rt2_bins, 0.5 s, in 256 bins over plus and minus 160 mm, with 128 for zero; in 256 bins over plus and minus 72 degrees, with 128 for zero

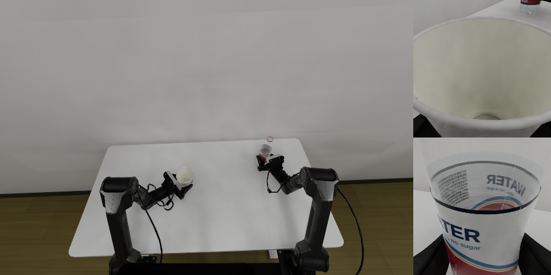R 487 -284 65, 93 29 -24, 30 -95 0, 58. L 365 138 55, 57 -75 -35, -80 -60 -2, 69. Camera -62 19 923, 63 0 -78, -3 -100 -3

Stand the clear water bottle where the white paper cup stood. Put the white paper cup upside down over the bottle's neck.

0 127 132 133 129 129 135 119 164 103 156 128 108 119 82
